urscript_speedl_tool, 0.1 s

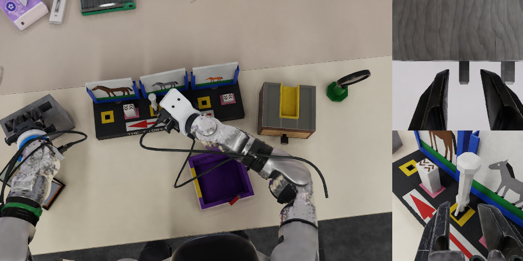R -83 881 311, -70 49 52, 59 -1 81, 27. L -371 816 270, -45 50 74, -85 1 -53, 30. Camera 958, 0 96 28, 100 0 0

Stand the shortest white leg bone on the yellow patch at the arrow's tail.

speedl(in_tool([0.000, 0.000, 0.000, 0.00, 0.00, 0.00]), a=5) # right
rq_move(165) # right
speedl(in_tool([-0.007, 0.003, 0.003, 0.00, 0.00, 0.00]), a=5) # left
rq_move(171) # left
